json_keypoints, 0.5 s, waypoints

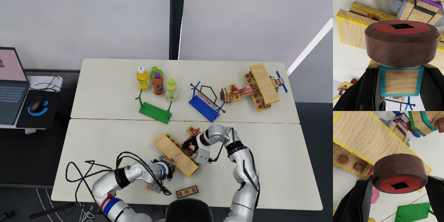R 302 -26 157, -14 54 -83, 15 84 52, 51. L 240 52 145, 38 -36 -85, 47 87 -16, 31. Camera 41 49 1048, 44 2 -90, 2 -100 -2
{"right": {"points": [319.2, -90.2, 257.0, 296.9, -55.6, 138.8, 307.8, 4.4, 175.8]}, "left": {"points": [194.2, 95.0, 247.6, 252.0, 74.2, 141.4, 228.0, 29.7, 149.4]}}

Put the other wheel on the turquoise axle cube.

{"right": {"points": [311.9, -64.9, 271.2, 287.7, -18.8, 159.4, 295.9, 27.6, 191.3]}, "left": {"points": [194.5, 92.0, 244.5, 257.7, 65.2, 144.4, 236.5, 35.5, 145.6]}}
